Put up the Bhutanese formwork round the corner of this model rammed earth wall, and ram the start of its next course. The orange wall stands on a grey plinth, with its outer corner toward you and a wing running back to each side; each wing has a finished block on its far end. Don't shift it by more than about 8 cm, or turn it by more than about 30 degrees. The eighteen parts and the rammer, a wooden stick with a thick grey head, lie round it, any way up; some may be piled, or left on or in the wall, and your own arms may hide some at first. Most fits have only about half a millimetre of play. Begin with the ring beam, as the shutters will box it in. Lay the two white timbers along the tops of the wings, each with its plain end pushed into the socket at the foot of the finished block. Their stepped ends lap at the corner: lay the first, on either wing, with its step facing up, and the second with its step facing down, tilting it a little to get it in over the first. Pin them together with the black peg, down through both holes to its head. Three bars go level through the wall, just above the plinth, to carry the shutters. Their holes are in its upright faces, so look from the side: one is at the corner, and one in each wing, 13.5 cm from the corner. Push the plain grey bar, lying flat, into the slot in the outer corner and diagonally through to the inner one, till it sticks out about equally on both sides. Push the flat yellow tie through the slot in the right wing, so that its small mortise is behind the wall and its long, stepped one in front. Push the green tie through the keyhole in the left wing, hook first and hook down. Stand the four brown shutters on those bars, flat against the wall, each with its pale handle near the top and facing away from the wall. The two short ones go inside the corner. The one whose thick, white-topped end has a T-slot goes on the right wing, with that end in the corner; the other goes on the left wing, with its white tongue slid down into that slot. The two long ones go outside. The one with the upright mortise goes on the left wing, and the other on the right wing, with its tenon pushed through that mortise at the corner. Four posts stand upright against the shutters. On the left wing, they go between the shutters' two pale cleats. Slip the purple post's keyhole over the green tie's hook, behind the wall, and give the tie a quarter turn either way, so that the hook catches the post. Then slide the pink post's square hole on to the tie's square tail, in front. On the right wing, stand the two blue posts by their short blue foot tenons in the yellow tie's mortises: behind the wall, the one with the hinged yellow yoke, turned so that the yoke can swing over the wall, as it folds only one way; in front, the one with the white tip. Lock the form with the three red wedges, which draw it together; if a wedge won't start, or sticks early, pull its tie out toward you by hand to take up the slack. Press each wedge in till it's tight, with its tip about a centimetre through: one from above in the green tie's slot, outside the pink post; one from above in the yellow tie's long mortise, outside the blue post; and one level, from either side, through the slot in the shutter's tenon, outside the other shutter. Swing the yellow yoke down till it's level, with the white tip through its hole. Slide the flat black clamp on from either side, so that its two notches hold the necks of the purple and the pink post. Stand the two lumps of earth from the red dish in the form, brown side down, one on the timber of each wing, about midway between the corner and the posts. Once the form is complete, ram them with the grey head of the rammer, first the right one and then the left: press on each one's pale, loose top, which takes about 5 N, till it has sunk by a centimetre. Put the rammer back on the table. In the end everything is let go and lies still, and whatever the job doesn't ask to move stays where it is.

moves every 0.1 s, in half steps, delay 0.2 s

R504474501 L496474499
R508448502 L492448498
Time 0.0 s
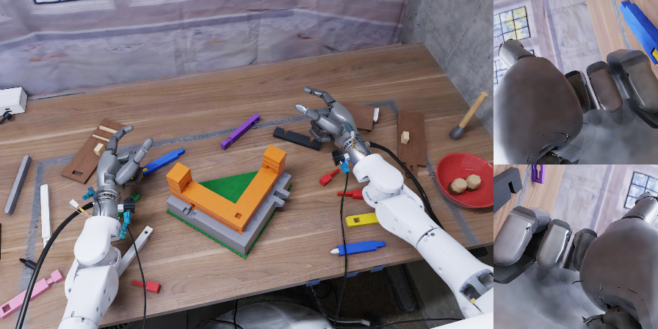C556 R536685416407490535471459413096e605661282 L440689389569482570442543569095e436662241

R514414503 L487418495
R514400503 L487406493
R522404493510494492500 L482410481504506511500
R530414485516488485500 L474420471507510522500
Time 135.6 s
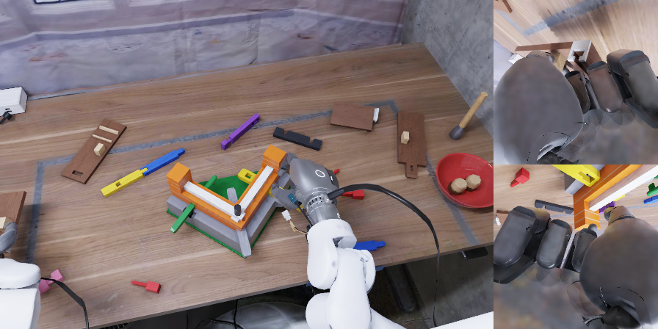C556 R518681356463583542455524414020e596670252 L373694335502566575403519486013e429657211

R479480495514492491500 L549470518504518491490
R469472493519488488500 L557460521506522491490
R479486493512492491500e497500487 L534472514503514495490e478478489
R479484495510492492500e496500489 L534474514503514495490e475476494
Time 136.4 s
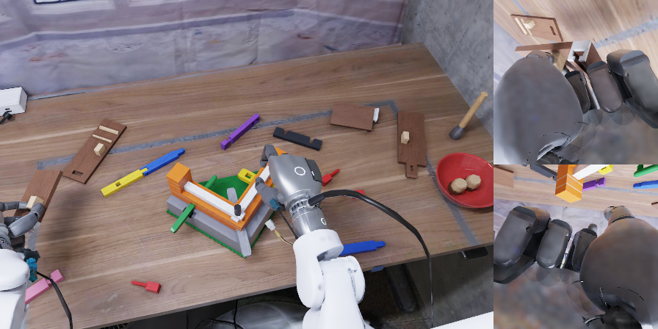C556 R509671354467578553471545416020e595670248 L392683342528560575405531511013e422651207

R474478496515490487500 L549470520502518492490
R466472496518488486500 L562460527502522490490e471472512
R476486496511492490500 L535468518503514497490e475476509
R478484497512492491500 L530468519502514499491
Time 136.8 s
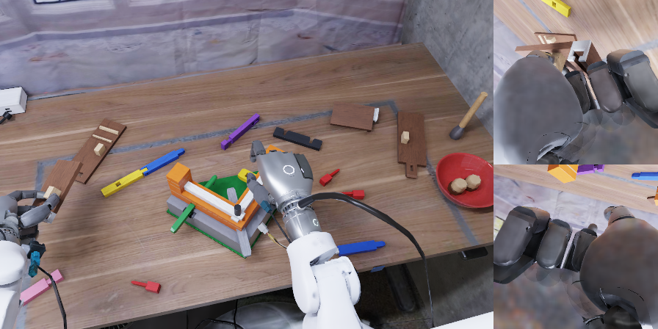C556 R504666353468574559480556419020e597670250 L402679345541557571410537522013e419648208

R474480496515488487500 L548468522499520494491
R468476497518486486500 L559460528502522492491
R480484499511492490500 L534468520503514497491
R478484499511492490500 L539472519501514496491
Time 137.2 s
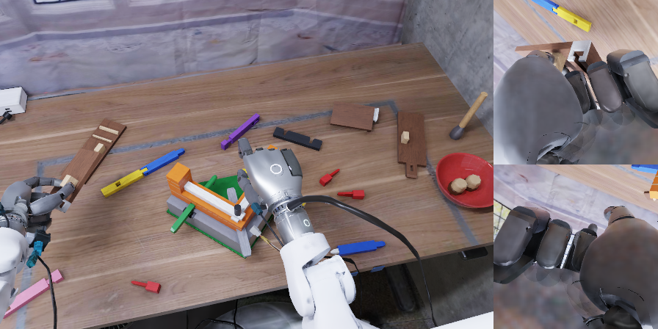C556 R499662353469571564490565424020e598670253 L412673349552555565415541533013e415643210

R472478498515490487500 L552470522499520494491
R467474499518488486500 L559462528499522494491e469466536
R478486499511492490500 L534470522500514498491e476470525
R479486501511492488500 L532472522500514498491
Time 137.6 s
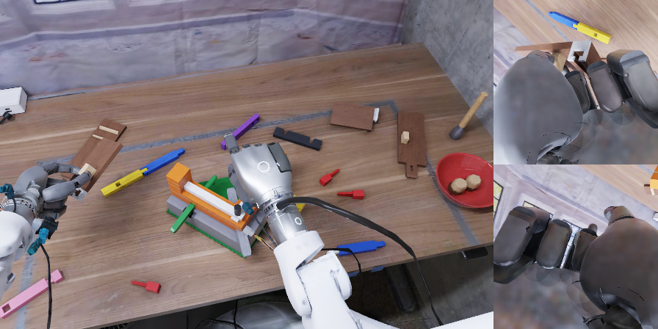C556 R494657352470566569500572431020e598669257 L422668352562553558422545543013e411640214

R471482499514490485500 L548472524497518495491
R467476500518490484500 L559464528497522493491
R477486501511492490500 L533470524499514496491
R477490503511492490500 L535470525499512498491
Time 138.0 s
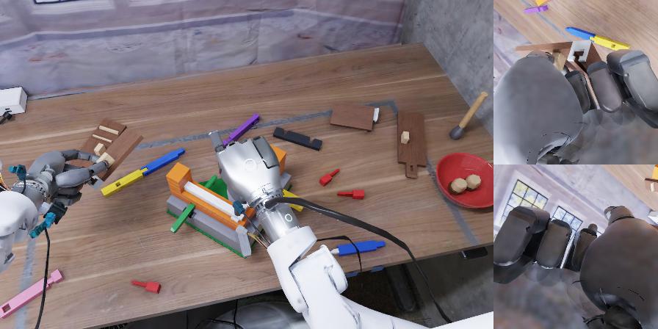C556 R489653352471562573511578438020e599669262 L432664356571551549430549552013e407635221

R472484506514490485500 L549470526497518495491
R466478506516490483500 L561462531497522493491e483464554
R478486505511494490500 L533470524500512498491e485470536
R480492508509494490500 L528474523500510500491
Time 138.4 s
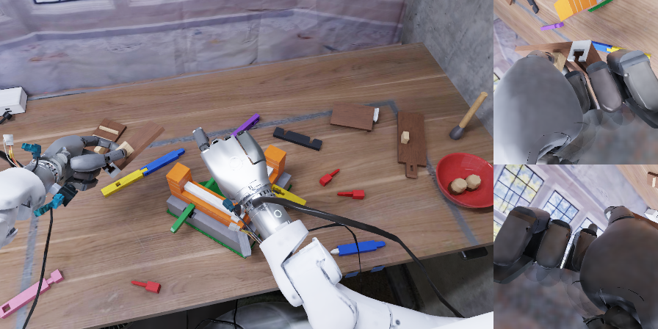C556 R484649353472558576522581446020e599668268 L442659360578549538439553558013e405631229

R477494509509492488500 L532480520497512497491
R477492511511494490500 L537480519497512495491
R482494508508496492500e493498513 L526480519500510498491
R485498505506496493500 L521484515500508498491
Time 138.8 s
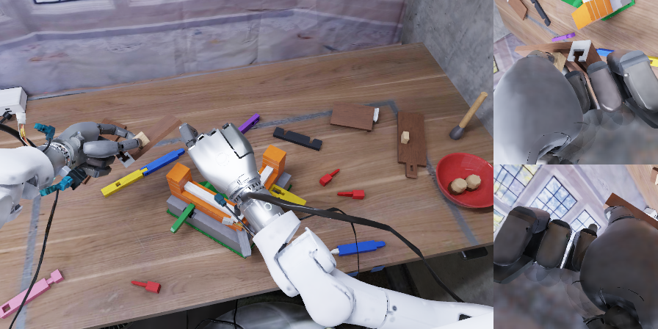C556 R479646354472555579530583453020e598666273 L449656363582548530445556562013e403627236

R489500510503498495500 L518490512499506498491
R491504514503498497500 L516494512
R489506514503498497500 L514496509500504498491e497488514
R489506512 L514498509500504498491e495486511
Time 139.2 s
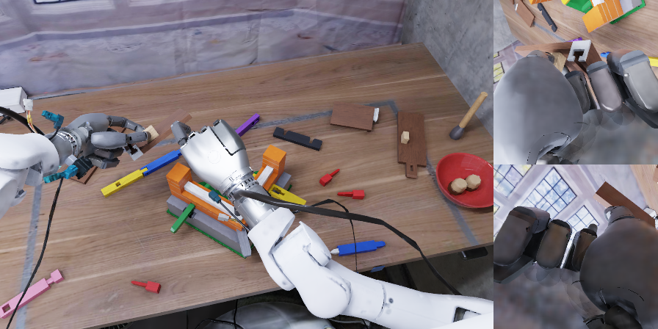C556 R477646356473553580535583457020e597666275 L454654365585547525449557564013e403626241

R489504512503498497500 L508500508498504500491
R489504512 L510498509
R494504509 L506496508500502500491
R497504505 L503496505
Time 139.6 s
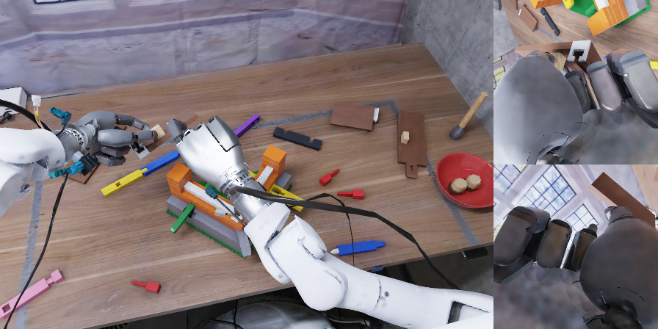C556 R475646358472552581537584459020e596665277 L457655366586547522452559565013e403625243

R498502501 L499496504
L499496504
hold
hold
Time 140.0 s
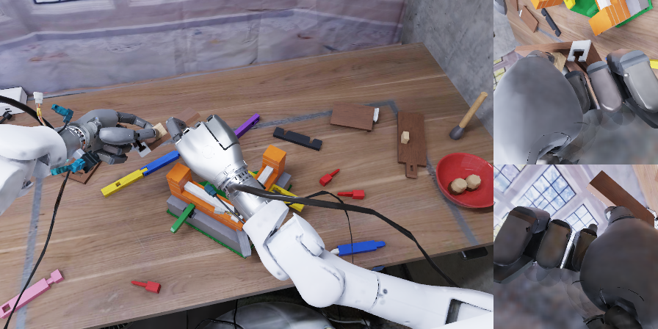C556 R474647359473552581537584459020e596665278 L457654367586547521452559565013e403625244

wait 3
R492512517500498498500
R484522533
R484526541499500496500
R487522536
R492512525
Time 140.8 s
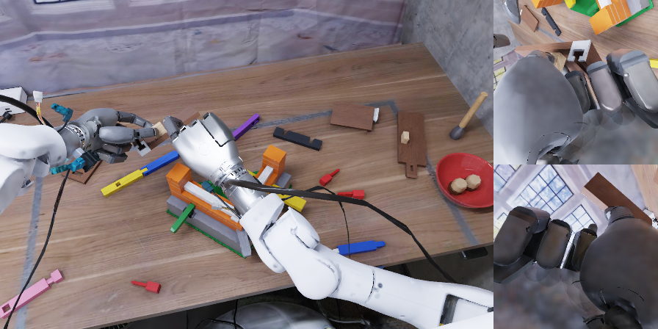C556 R472650363472552581538583459020e594665279 L457654367586547521452559565013e403624244

R493512519
R494510517
R497510514
R497508512
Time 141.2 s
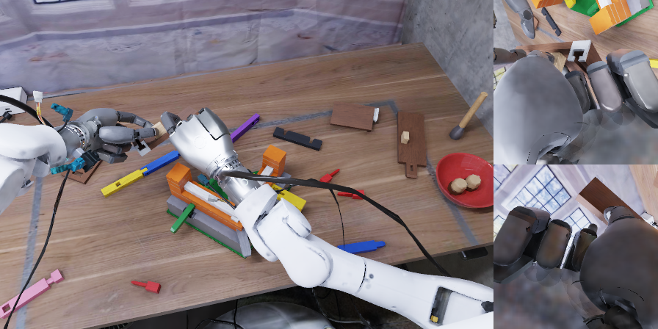C556 R470653368473553581539583459020e592664282 L457654367586547521452559565013e403624244

R497508512
R497506514
R497504512
R496504507500500498489
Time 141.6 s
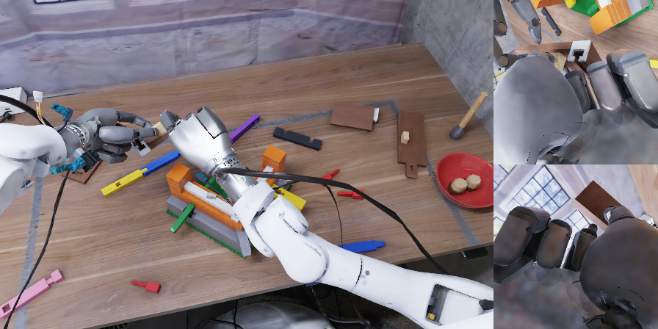C556 R469654370473553581539582459020e591664282 L457654367586547521452559565013e403624244

R497504503500500498489
R498504500500500500487
R499504498500500500491
R500504498500500500494
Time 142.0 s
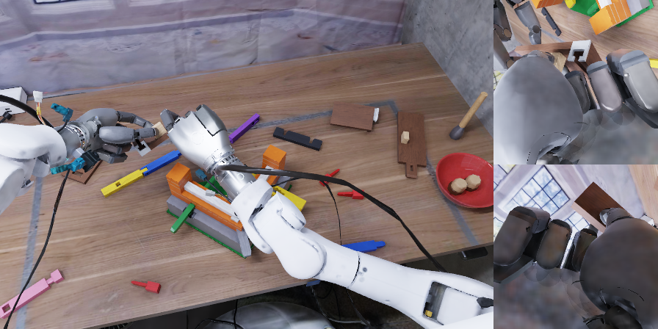C556 R469655372473553581540582459009e590664283 L457654367586547521452559565013e403624244

R500504498500500500494
R500504498500500500494
R500504498
R500504498
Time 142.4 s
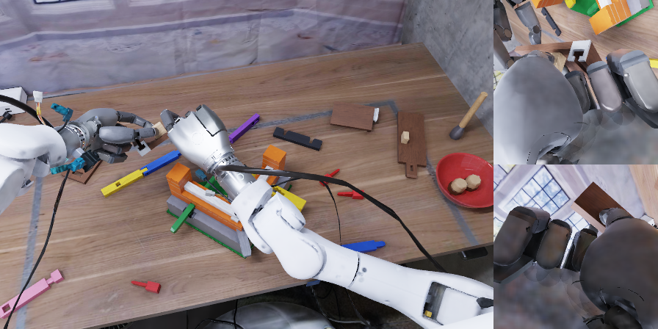C556 R469655372473552581539583460009e590664283 L457654367586547521452559565013e403624244

hold
hold
hold
L500500500500500500514
L500500500500500500505
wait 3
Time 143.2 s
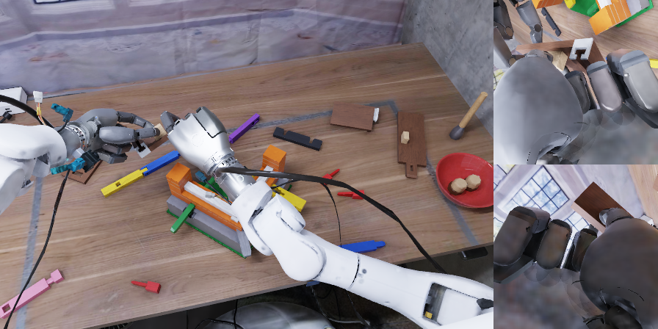C556 R469656371473553581540582459009e590664283 L457654367586547521452559565016e403624244

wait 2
L500500498500500500515
L499500496500500500515
L485494492500500500506
L472490489
L463488489
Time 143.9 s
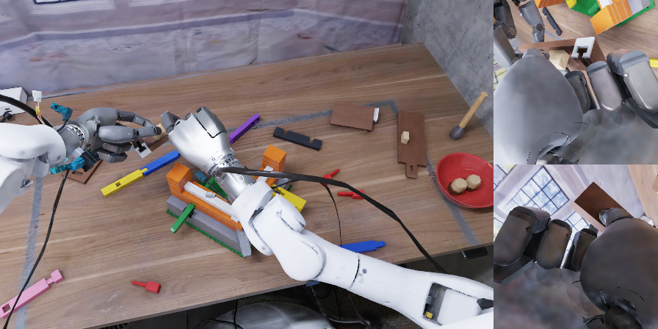C556 R469656371473553581540582459008e590664283 L457653367586546521453558566026e403624244

L465490492
L471494493
L477496495
L483498494
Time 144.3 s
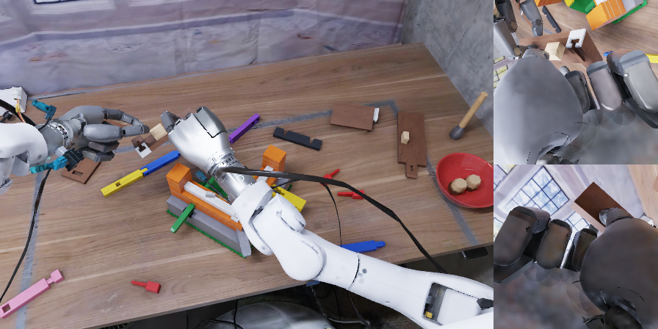C556 R469656371473553581540582459008e590664283 L452650365586546521453558566026e401621241

L485498494
L483498494
L482498496
L482500496
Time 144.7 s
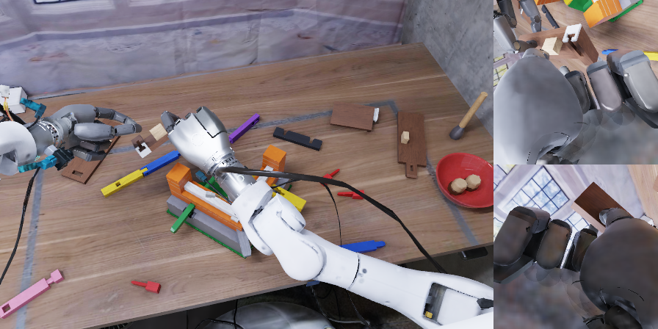C556 R469656371473553581540582459008e590664283 L449648365586546521453558566026e400619240

L489502495
L493504496e502508500
L499504498e504510501
L502504499
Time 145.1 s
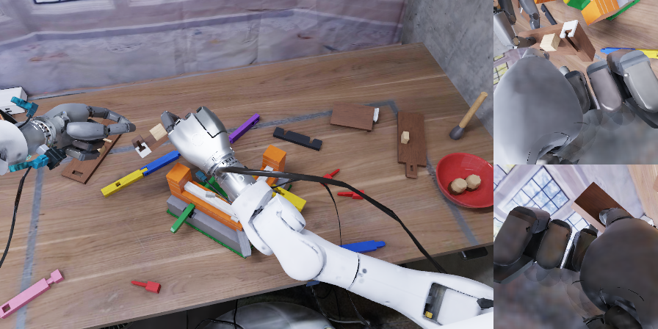C556 R469656371473553581540582459008e590664283 L446647364586546521452558566026e400618239

L502506499
L500506498
L500504498
hold
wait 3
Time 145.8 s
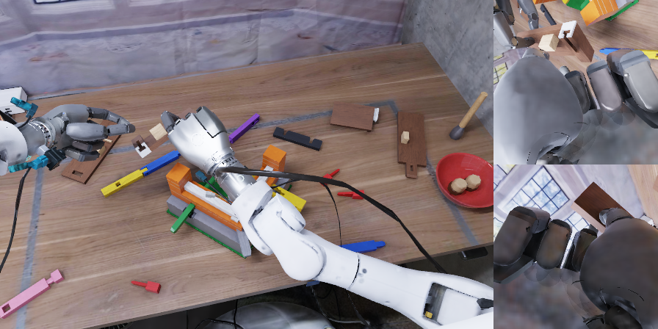C556 R469656371473553581540582459008e590664283 L446648364586546521452559565026e400619239

R512488503493500494495
R525476508488500491495
R527468515483496486495
R525478516478494480495
R525482518476494478495
R524486520476494478495
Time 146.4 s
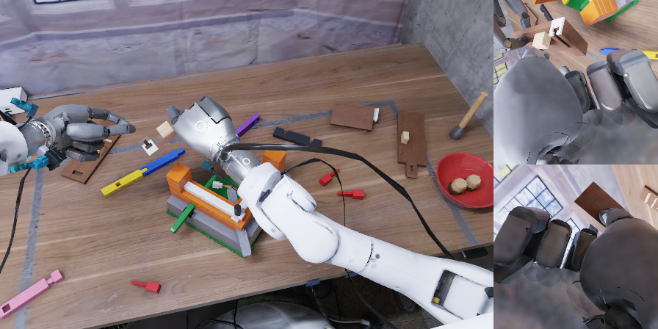C556 R473654373477565573547573450008e593660289 L446648364586546521452559565026e400619239

R526492522477492476495
R527498525477490474495
R532504530477490474495
R537512533477492474495
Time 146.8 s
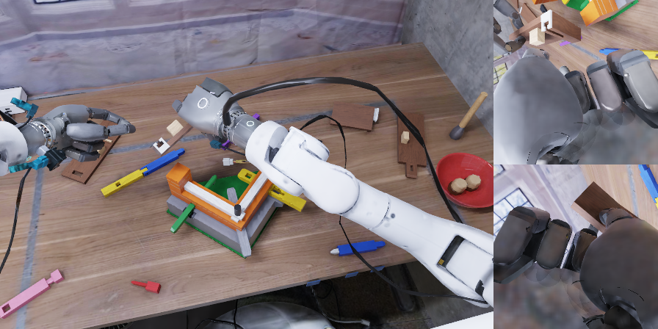C556 R477655375486581557562552441008e595652300 L446648364586546521452559565026e400619239

R547522538478492472495
R552530539476490472495
R559536536478494480495
R562538533480496487495
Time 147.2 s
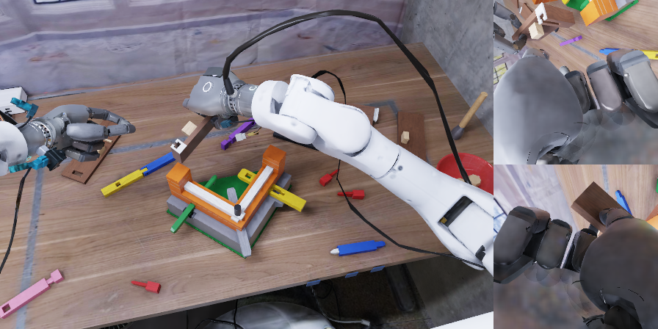C556 R484659379498591541575528440008e595643310 L446648364586546521452559565026e400619239

R563548527480496487495
R541530520490500491495
R538532511491500496495
R543548500486498499495
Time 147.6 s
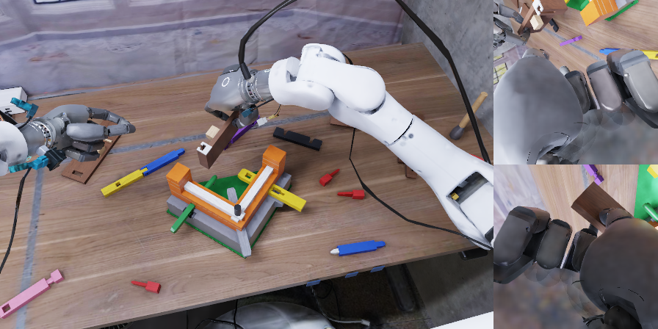C556 R494666384506596528579513440008e598636314 L446648364586546521452559565026e400619239

R559564503482500498495
R540544503488500497495
R527538492492500498495
R517538479494500501495
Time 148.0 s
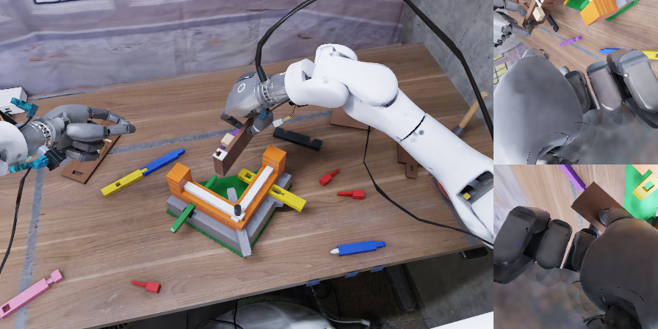C556 R502674384506598519580507440008e602636313 L446648364586546521452559565026e400619239

R520542474494500501495
R514534477494500501495
R509522486
R505516487
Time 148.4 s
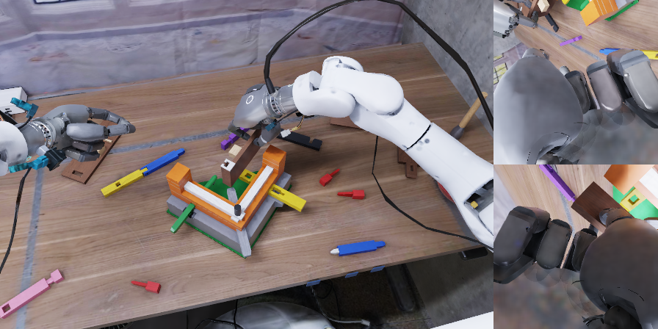C556 R505681381506599515580504440008e605638311 L446648364586546521452559565026e400619239

R503512486
R501514486
R501512488
R503512488
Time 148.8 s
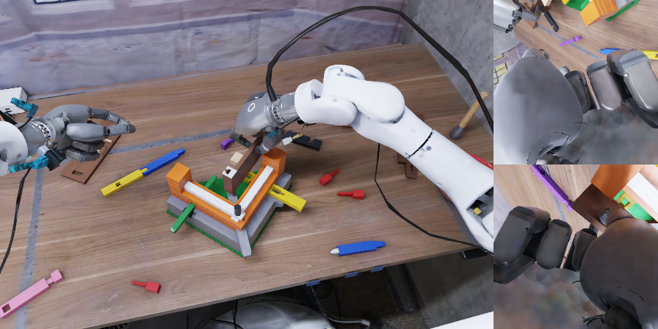C556 R506684378506599514580504440008e606639309 L446648364586546521452559565026e400619239

R503512488
R502512490
R501508494
R503504497
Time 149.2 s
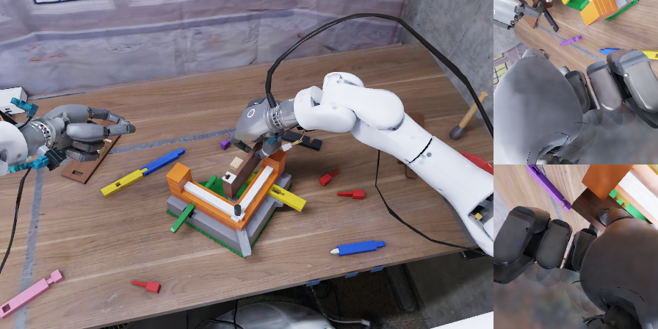C556 R506686376506599514580504440008e607641308 L446648364586546521452559565026e400619239

R502504499
R502504499
R504504501
R504504501
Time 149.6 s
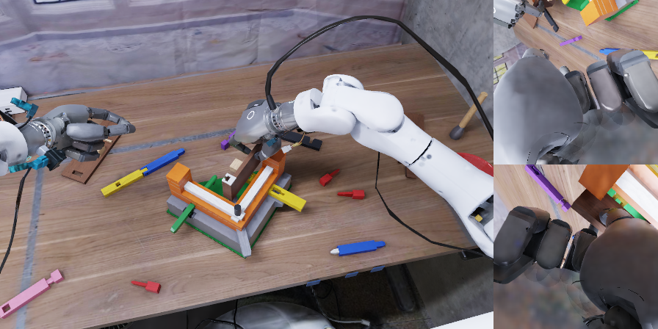C556 R506686375506599514580504440008e607641307 L446648364586546521452559565026e400619239

R502502500
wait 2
R505506495498498500495
R508510492
R508510492
R506510491
R504508493
R503508495
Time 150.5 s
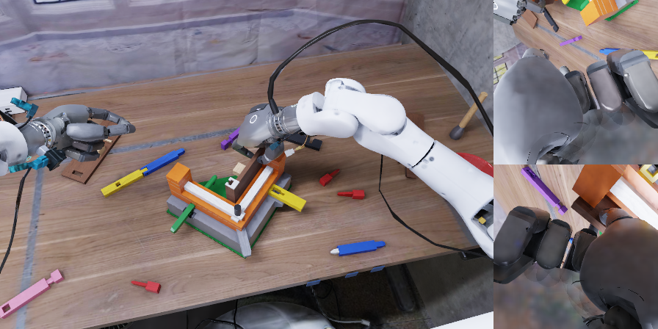C556 R507688374506599513580503440008e608641306 L446648364586546521452559565026e400619239

R503502497
hold
hold
hold
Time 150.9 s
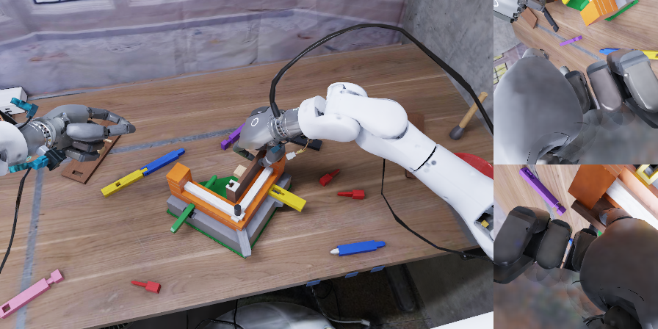C556 R508689373506599513580503440008e609642305 L446648364586546521452559565026e400619239

R500502500498500500509
hold
R500500500498500500514
R500500500500500500509
hold
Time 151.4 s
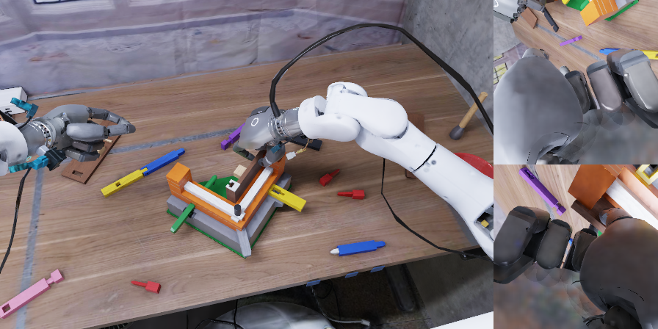C556 R508689373506599513580503440010e609642305 L446648364586546521452559565026e400619239

hold
hold
hold
R501496504500500500515
R505494505500500500515
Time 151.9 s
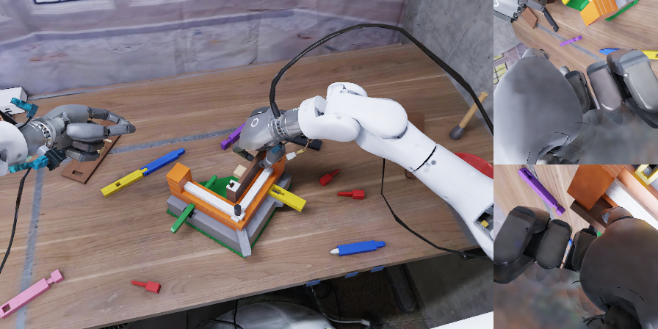C556 R508689373506599513580503440014e609642305 L446648364586546521452559565026e400619239

R503482503500500500508
R502474500
R498460500
R497454497
